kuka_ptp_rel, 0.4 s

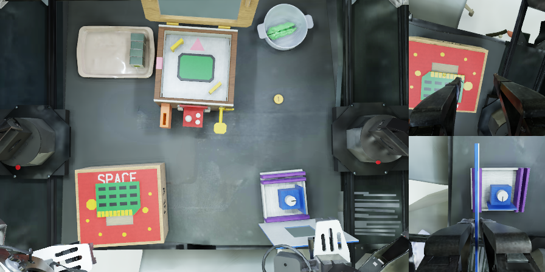R joints 45 -7 13 0 83 42, -232 -244 215, -1 0 -100, 100 7 -1, 4. L joints -40 -14 10 -13 85 33, -236 265 282, -27 2 -96, -26 96 10, 39. Camera -10 6 886, 3 -2 -100, -1 -100 2

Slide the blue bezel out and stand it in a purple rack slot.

R: PTP_REL {A1 -0.06, A2 0.30, A3 1.54, A4 -0.02, A5 -1.87, A6 -0.07}
R: GRIP(0.0)
L: GRIP(39.8)
